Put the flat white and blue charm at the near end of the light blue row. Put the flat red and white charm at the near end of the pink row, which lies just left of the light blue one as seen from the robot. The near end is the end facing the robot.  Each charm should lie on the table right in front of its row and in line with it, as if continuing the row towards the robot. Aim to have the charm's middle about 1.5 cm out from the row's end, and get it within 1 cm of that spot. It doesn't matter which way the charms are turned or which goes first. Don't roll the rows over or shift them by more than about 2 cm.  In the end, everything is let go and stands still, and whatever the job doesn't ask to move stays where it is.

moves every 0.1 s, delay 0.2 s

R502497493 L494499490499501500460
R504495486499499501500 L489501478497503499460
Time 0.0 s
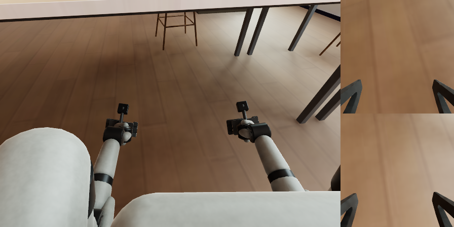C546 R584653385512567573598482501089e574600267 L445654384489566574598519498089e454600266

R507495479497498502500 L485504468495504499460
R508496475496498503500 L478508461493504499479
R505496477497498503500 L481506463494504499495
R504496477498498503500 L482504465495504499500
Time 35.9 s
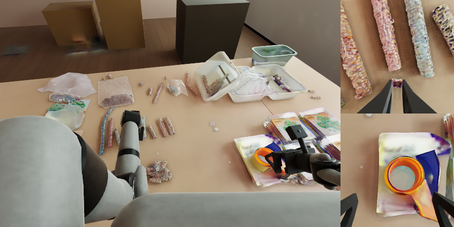C546 R596631328489577564599500517089e594589216 L459670376503594535600500493012e472595283

hold
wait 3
L500499500500500500514
L500499500500500500511
L500499500500500500509
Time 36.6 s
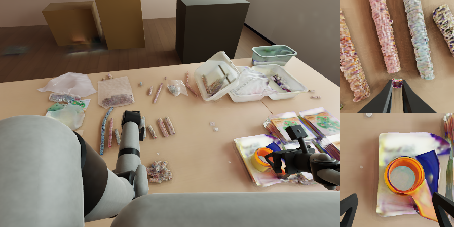C546 R596631328489577564599500517089e594589216 L459671376503594535600500492013e473595284

hold
hold
hold
L500493497
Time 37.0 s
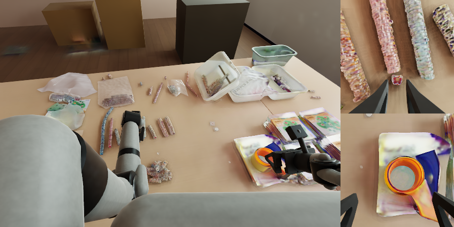C546 R596631328489577564599500517089e594589216 L459671376503594535600500492022e472595283

L500487495
L496478477497504500500
L495475457492509500500
L488486452492508502510
L486497457493507503510
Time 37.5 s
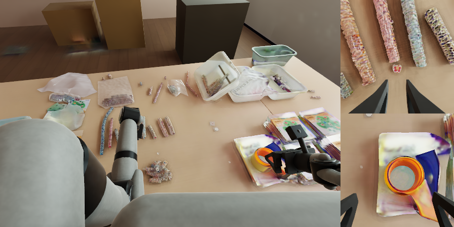C546 R596631328489577564599500517089e594589216 L459662372504594534599499490022e469598278

L491501458493507502505
L496500471495505500500
L494500472495504500500
L496501466494506500500
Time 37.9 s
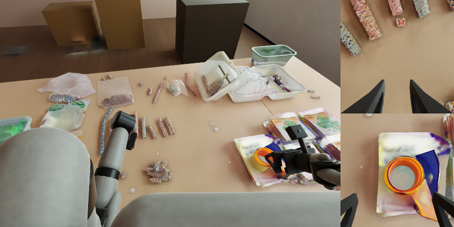C546 R596631328489577564599500517089e594589216 L454659356503597525598502481031e455600267

L494501461494507501500
L496504470495505501500
L496504470495505500500
L497503465494506500500
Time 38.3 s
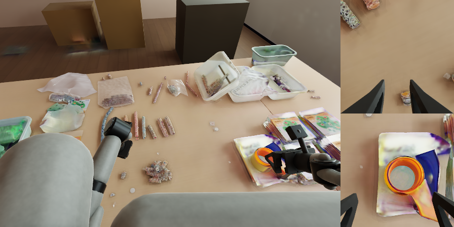C546 R596631328489577564599500517089e594589216 L450658345502598520597503474031e446599259

L493504459493506501500
L497506469494504500500
L496506470494504500500
L492505466494505502500
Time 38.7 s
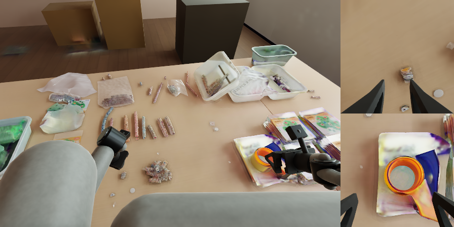C546 R596631328489577564599500517089e594589216 L449659332503599513594501467031e438597251

L489505465494506503500
L491507471495504502500
L495508479497503501500
L497510483498503500500
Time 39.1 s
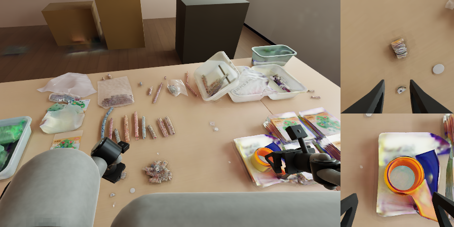C546 R596631328489577564599500517089e594589216 L446661320502600506592500460031e432594245

L498511484497502500500
L497509487498502500500
L498507491
L498506491498501500500e495495497
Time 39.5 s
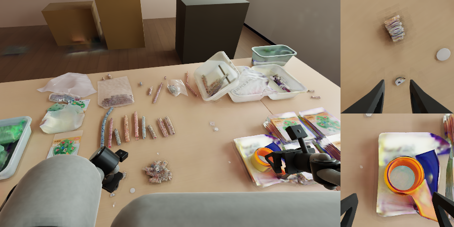C546 R596631328489577564599500517089e594589216 L445665314502600503591500458031e431593241

L499505491e494495499
L497504493
L496504495500502501500
L499506492
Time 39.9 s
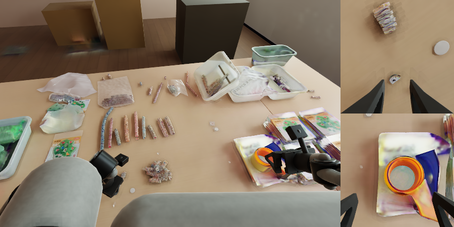C546 R596631328489577564599500517089e594589216 L445667311503600500590497456031e430592239

L499504494
L499502497
hold
L498499500
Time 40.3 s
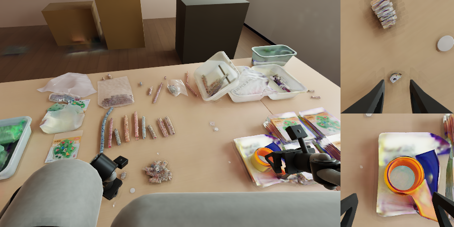C546 R596631328489577564599500517089e594589216 L444668309502600501589498455031e429592238

hold
hold
hold
hold
hold
